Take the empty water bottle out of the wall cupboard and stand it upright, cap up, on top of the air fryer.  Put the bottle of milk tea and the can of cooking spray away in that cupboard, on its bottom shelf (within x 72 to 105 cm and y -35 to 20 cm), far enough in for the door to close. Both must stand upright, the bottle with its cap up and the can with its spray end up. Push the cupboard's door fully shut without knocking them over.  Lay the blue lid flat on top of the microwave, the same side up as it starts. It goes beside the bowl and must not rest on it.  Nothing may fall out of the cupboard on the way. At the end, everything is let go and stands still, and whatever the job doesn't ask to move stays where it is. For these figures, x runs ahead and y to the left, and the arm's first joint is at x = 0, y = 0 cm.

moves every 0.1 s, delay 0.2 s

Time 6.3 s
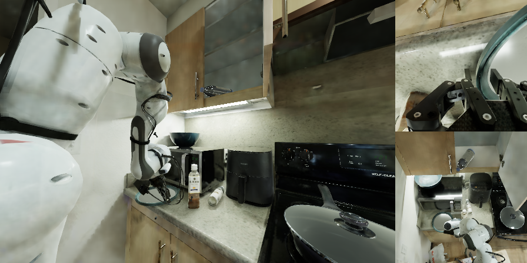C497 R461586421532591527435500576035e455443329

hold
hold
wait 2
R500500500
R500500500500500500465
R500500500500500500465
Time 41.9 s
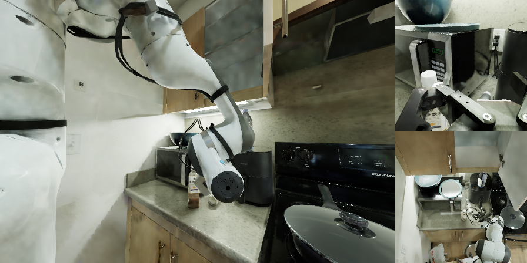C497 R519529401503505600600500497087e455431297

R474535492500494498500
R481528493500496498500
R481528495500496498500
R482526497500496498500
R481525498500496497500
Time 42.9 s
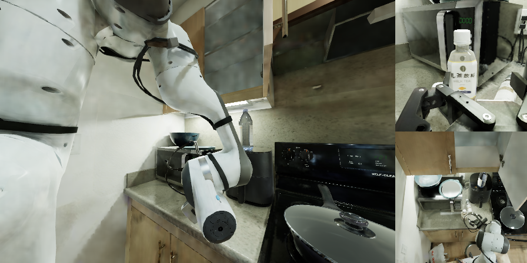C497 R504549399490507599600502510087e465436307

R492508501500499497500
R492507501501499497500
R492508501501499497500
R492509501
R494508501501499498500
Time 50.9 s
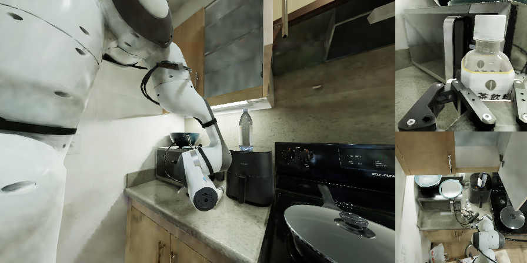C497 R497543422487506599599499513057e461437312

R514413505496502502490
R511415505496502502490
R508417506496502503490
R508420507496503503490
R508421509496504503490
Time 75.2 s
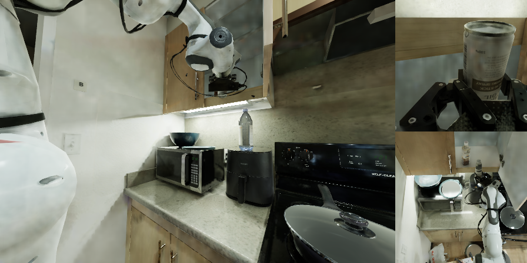C497 R539417426522499598402498522053e442430287

R541464540512501495490
R534481534507501497490
R534493536503501498490
R533500535
R528500528
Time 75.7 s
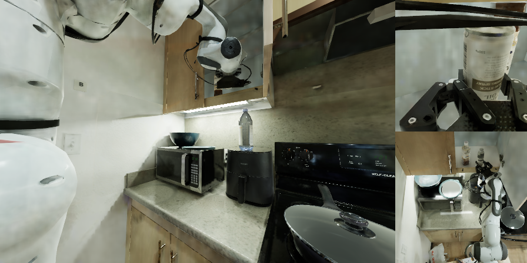C497 R548401437520480596402500521053e452432300

R526501526
R525501524
R523501521
R521501518
R519503515
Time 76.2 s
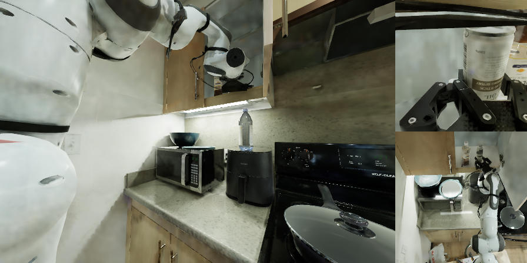C497 R555401447520479596402503521053e458435311

R517504512
R515505509
R512507506
R510508503
R509507501
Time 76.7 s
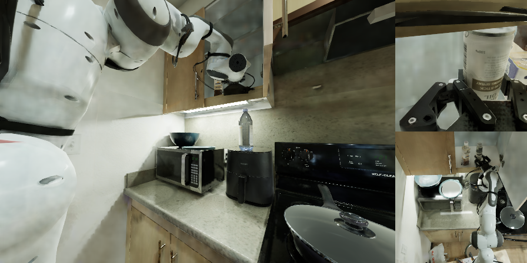C497 R559403452521479596402503522053e462438316

R508506500
R507506499
R506505499
R505505499
R505504499
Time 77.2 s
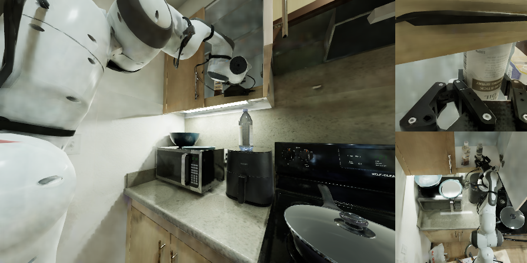C497 R560405453521479596402501522053e463439317

R505504499
R505504499
R505504499
R504504499
R503503500
R501502500
R501502501
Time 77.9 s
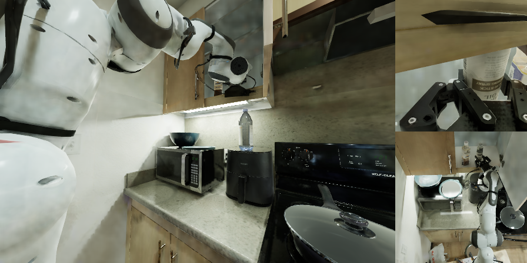C497 R561405452521479595402501522053e463439317

R500502501
R500502501
R500502501
R500502501
R500502501
R500502501
R500502501
R500502501
R500502501
R500502501
R500502501
R500502501
R500502501
R500502501
R500502501
R500502501500501500535
R501502500500501500535
R501502500500501500535
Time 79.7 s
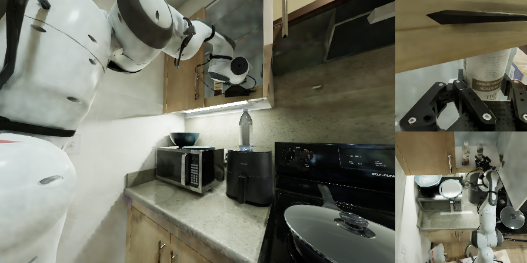C497 R561405452521479596402501522053e463439317

R500499498500500500527
R500494496501500500518
R499492495501500499508
R499492495
R499493495
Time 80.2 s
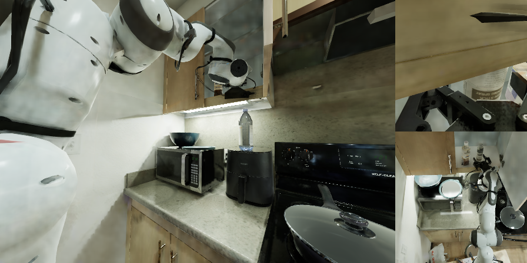C497 R562408454521480596402500522088e463440318

R499495496
R499497498
hold
hold
R500502500
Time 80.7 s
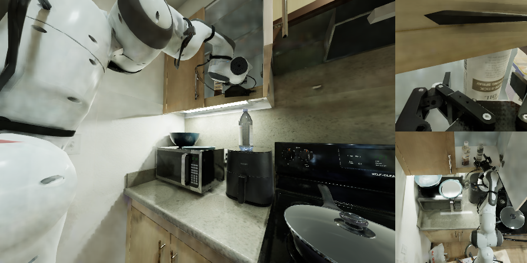C497 R562405452522479595403501522088e463439317

R499501496
R497500491
R494498477
R489495465
R481498455501499501500
R473502451
R475506462
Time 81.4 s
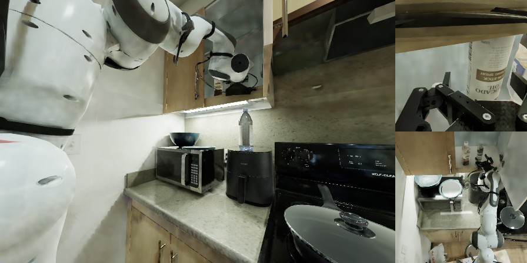C497 R562404447523479595403501524088e461437314

R469518470502496502500
R465528476504496502500
R461537479505495503500
R467531484503496502500
R467532482504496502480
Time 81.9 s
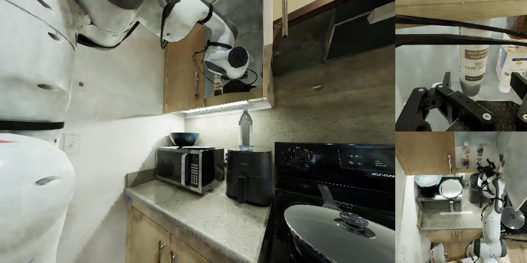C497 R555405436522476594403499523088e454432302

R467532479505496502480
R466537476507496502484
R472530479505497501494
R474532478506497501476
R476533476507497501476
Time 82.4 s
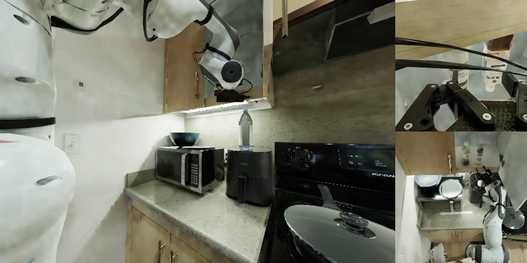C497 R546417431520471594402496519068e448430294

R476538473508496502480
R481531477506497502490
R482532475506497501474
R482532474507497501475
R481536471508497501479
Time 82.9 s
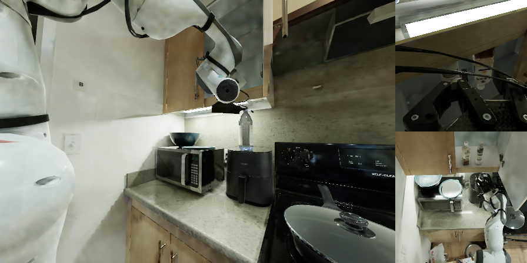C497 R540429425517465592401493516042e445430287

R485529476507498501489
R488530472507498501480
R490529469507497501481
R491532464508496501485
R493525471506497501495
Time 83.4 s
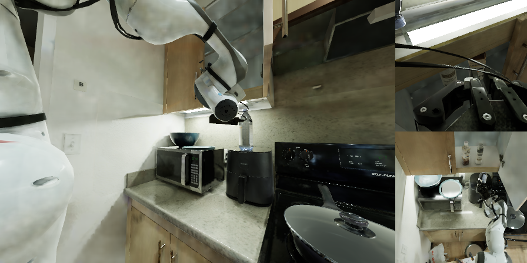C497 R536441418515458590401492512010e444429284

R497523468505496500500
R500520466504495499500
R504522461504493499500
R503519469503494499500
R507518470502493499500
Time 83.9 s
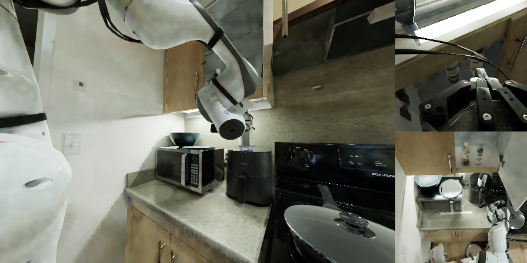C497 R537450407513451586401491509000e444430283

R510516470501491499500
R514516466501489499500
R512514473500490501500
R516511474499489501500
R518506474498488500500
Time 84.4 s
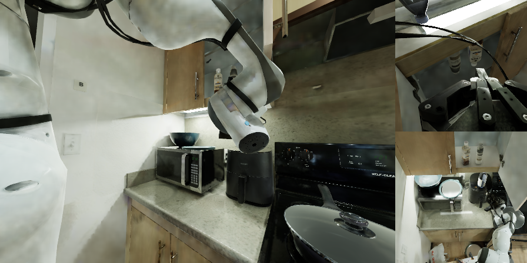C497 R542455393507447585400495505000e448430283

R524502470498487499500
R521502478498489499500
R523499479497489500500
R523496480496488500500
R526493476495487499500
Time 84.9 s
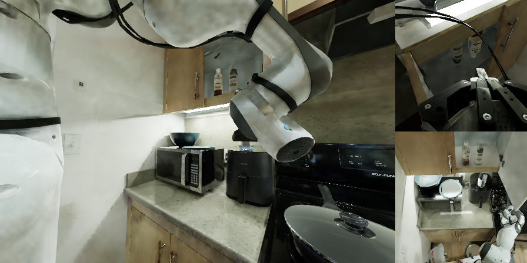C497 R550455380499446584400498498000e454431287

R521495481495489499500
R526488476495489499500
R531480471494488500500
R534471467494487500500
R536466465493488500500
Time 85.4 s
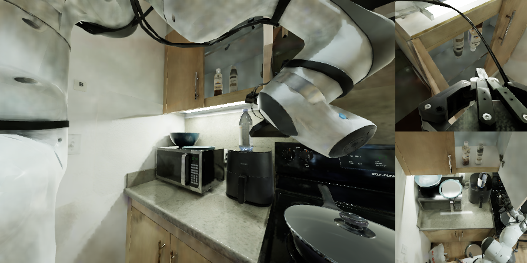C497 R558451370492446584400500491000e460432290

R534464469492489500500
R531465473492489500500
R526460477495490500500
R500500500500500500500
R500500500
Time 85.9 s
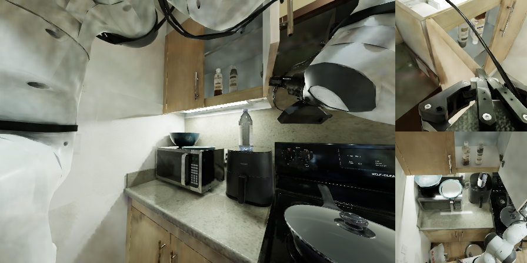C497 R569443358488450586401501486000e467434292

R496501502
R496500502
R496500502
R496500502
R499501500500498502500
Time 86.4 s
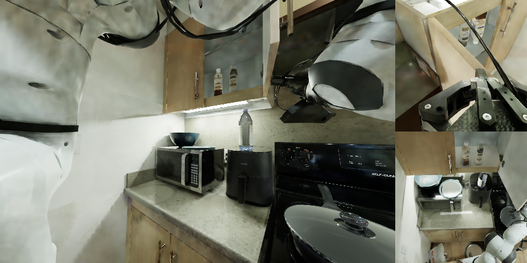C497 R570443358488451586401503487000e468435293

R501502498500496502500
R507503492499492503500
R513505487498489503500
R520497486497489503500
R524489488496490503500
R520478494496492502500
R514469499497493502500
R507470501497494502500
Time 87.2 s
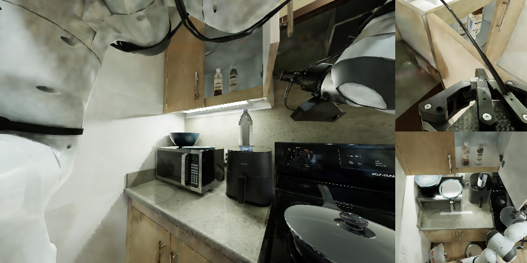C497 R573441353483450585402501481000e473437294

R504474502497495502500
R504484502497497502500
R504491501497498503500
R505495501497498503500
R505497501498498504500
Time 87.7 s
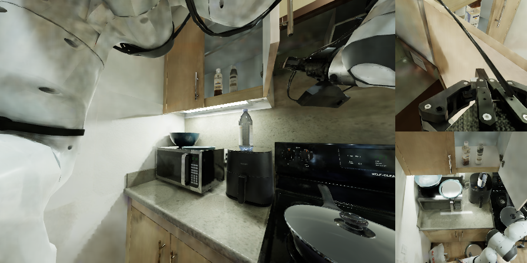C497 R574432353479451584403503477000e474437295

R505497501498498503500
R505497501498498503500
R505497501498499503500
R504499501
R503500501
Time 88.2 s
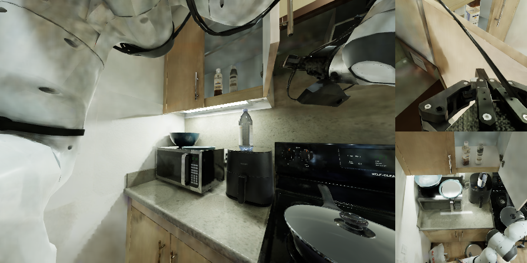C497 R575431353479451585403501476000e474437295

R501502501
R501502501
R501502501
R501502500
hold
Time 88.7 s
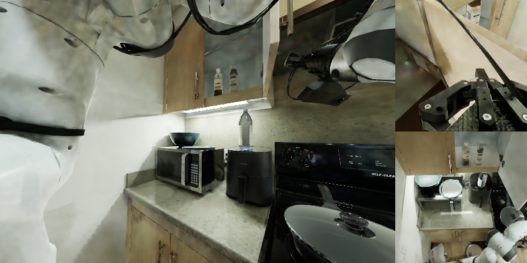C497 R575431353480452585403499476000e474437295

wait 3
R494498502
R490496504
R482494508
R474493511499501499500
R468494514
R464497513499503499500
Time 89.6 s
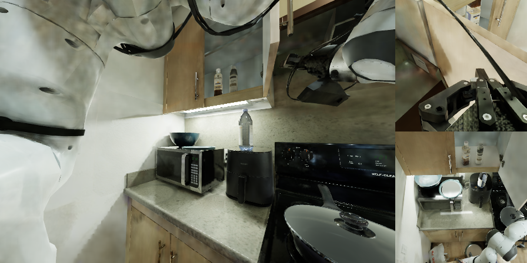C497 R575430354479452585403499476000e474437295

R456499516499505499500
R449502520498506499500
R453503516499505499500
R446503522499504498500
R443503526498505498500
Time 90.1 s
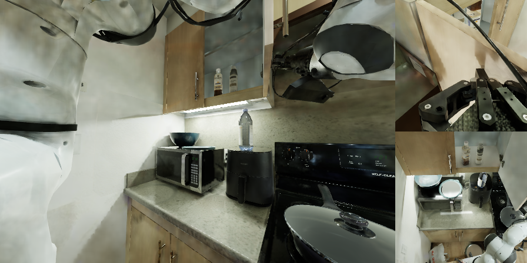C497 R568428359483455587402498480000e464433290

R447505526498505498500
R444505530497505498500
R443506533497505498500
R447508531497504498500
R448509534497504498500
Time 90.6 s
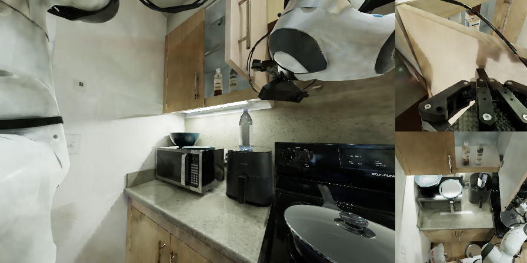C497 R556427368490457590401498488000e450430282

R449509537496504498500
R455509534497504498500
R458508537497505498500
R460509540497506498500
R465509536497506498500
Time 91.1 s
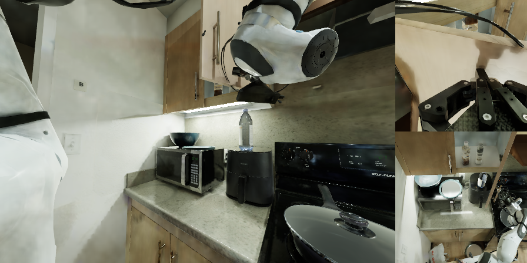C497 R546427380494461592400497493000e440430277

R467509540497505498500
R470509542497505498500
R474510538497505498500
R477510542497506498500
R481509545496506497500
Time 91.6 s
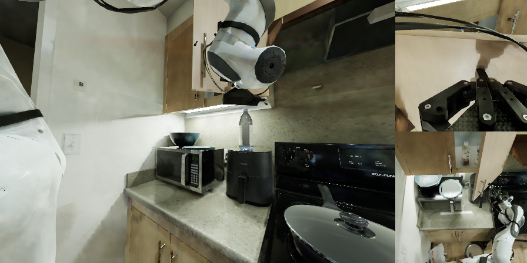C497 R539427394501463593400497500000e436430276

R485507541496506497500
R490506544495506497500
R496507548495506498500
R498507543496505498500
R501508546496505497500
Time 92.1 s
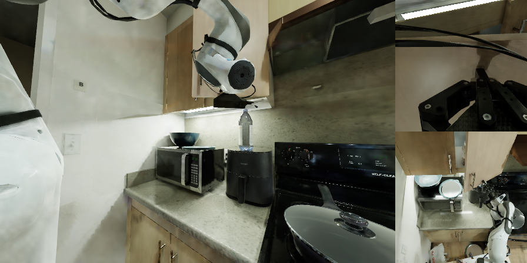C497 R535427408508466594400497507000e436430278

R504508547495506497500
R504508536496505497500
R505508535495504497500
R506508532496504497500
R505507525496504497500
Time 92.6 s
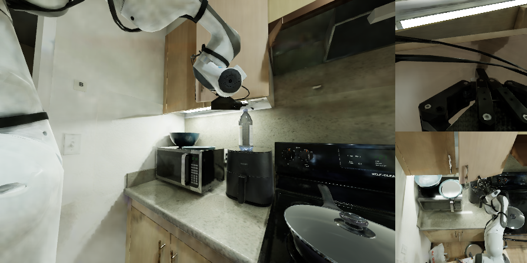C497 R536427421513469594401497512000e440429285

R505507524496504498500
R504507523496504498500
R503507520497504497500
R502507518497504497500
R502507517497503497500
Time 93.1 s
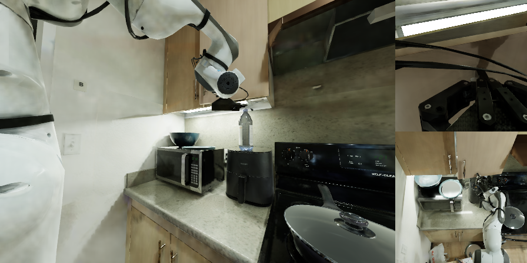C497 R539427428516471594401496515000e444430290

R501507515497503497500
R501507514497503497500
R501507514497503497500
R499507513497503497500
R499507512497503497500
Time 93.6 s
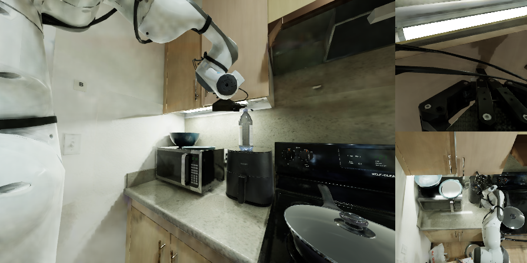C497 R541427432518472594402496517000e446430293

R498507511497502497500
R497507509497502497500
R497507507497502497500
R496507506497502497500
R496507505497502497500
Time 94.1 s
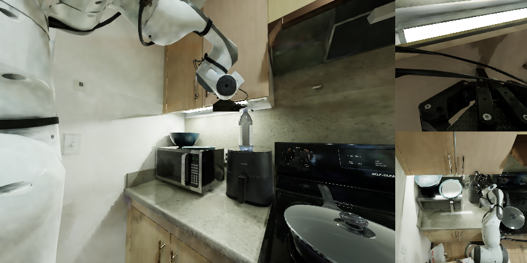C497 R542427434519472594402496518000e447430295

R495507505497502497500
R496506505498501498500
R496505504
R497505503
R497505503
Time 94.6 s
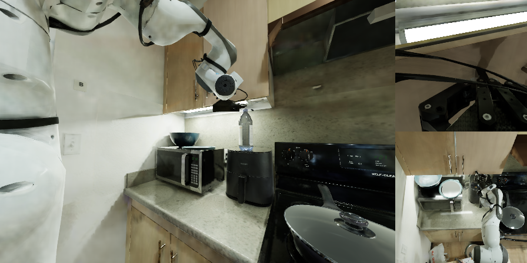C497 R542428435520473594402499520000e447430295

R492506498
R488508492
R479510480499500500517
R471511468499500500517
R469509462500500500514
R465506455500500500540
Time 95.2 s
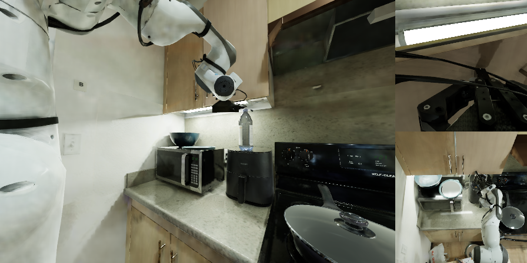C497 R541429435520474594402499520008e446430294

R464504453500499500540
R466505455500499499540
R470505459500499499540
R474507463500499499532
R481507472500499500522
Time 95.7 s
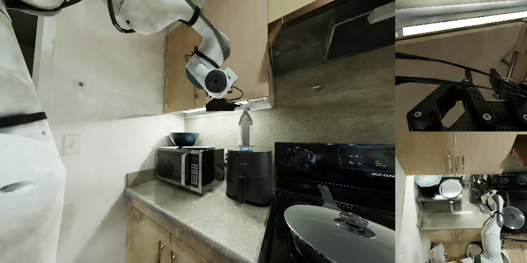C497 R532430424520474594402499521038e438429284

R483507475500499500536
R485507478500499499527
R486506479500499499523
R487506479500499499517
R487505480500499499507
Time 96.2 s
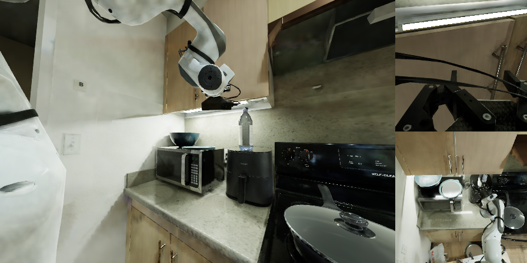C497 R528430418520474594402499521076e433430278

R487505480
R487505480
R489505482
R491505485
R492506487
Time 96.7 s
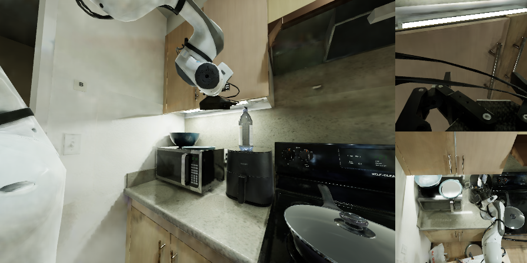C497 R526430415520473594402499521088e431431275

R493506488
R494506489
R494505489
R494504490
R494502492
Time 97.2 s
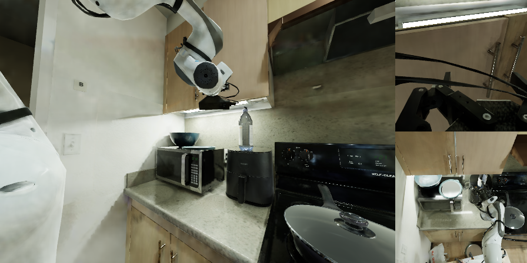C497 R525431414521473594402499521088e429431274

R495501496
R497500499
hold
R501500502
R502499502
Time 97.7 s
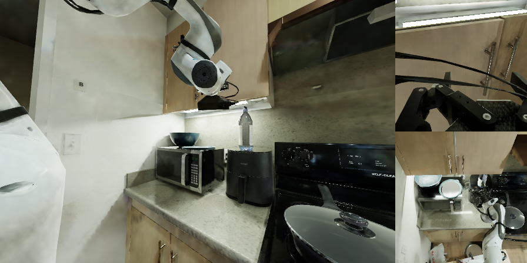C497 R523432411520474594402500520088e427432271

R503500502
R503500502
R502500502
R502500503
R502500503
R502500503
R502499502
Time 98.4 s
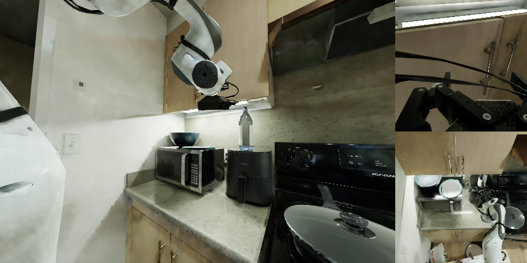C497 R523432411519473594402500520088e427432271

R502498502
R501497501
R501497501
hold
hold
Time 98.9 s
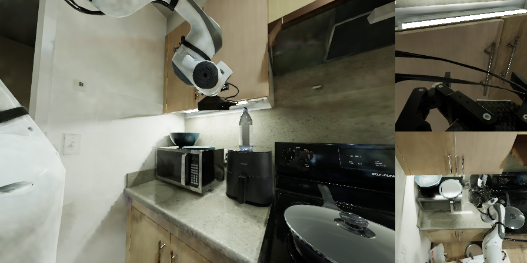C497 R523432412519473594402499520088e428432272

hold
hold
hold
hold
hold
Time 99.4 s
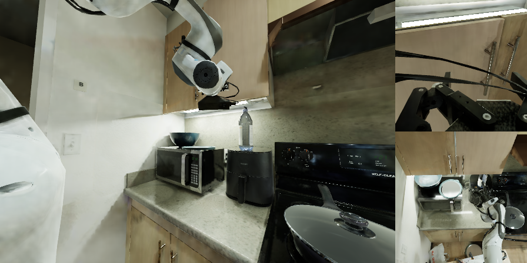C497 R523431412519473594402500520088e428432272

hold
hold
hold
hold
hold
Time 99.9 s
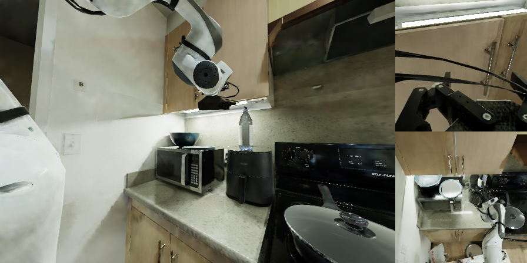C497 R523431412519473594402500520088e428432272

hold
hold
hold
hold
hold
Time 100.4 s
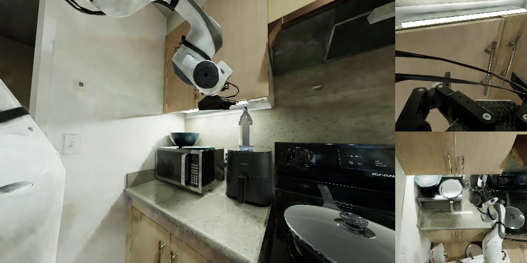C497 R523431412519473594402500520088e428432272

done
